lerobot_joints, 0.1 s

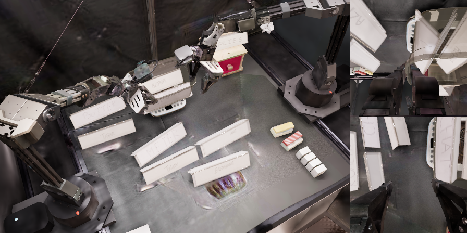R joints -26 10 4 16 60 -30, 154 -35 169, -11 36 -93, 99 0 -12, 63. L joints 44 0 40 -64 33 95, 202 106 119, -5 -71 -70, 100 -7 -1, 3. Camera -388 331 928, 50 -26 -82, -46 -89 0
{"right_j1.pos": -25.6, "right_j2.pos": 9.6, "right_j3.pos": 4.3, "right_j4.pos": 16.1, "right_j5.pos": 60.4, "right_j6.pos": -29.8, "right_grip.pos": 98, "left_j1.pos": 44.0, "left_j2.pos": -0.3, "left_j3.pos": 39.6, "left_j4.pos": -63.9, "left_j5.pos": 32.8, "left_j6.pos": 95.3, "left_grip.pos": 5}

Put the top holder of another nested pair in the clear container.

{"right_j1.pos": -20.0, "right_j2.pos": 5.8, "right_j3.pos": 13.4, "right_j4.pos": 13.3, "right_j5.pos": 54.2, "right_j6.pos": -25.6, "right_grip.pos": 100, "left_j1.pos": 44.0, "left_j2.pos": -0.3, "left_j3.pos": 39.6, "left_j4.pos": -63.9, "left_j5.pos": 32.8, "left_j6.pos": 95.3, "left_grip.pos": 0}
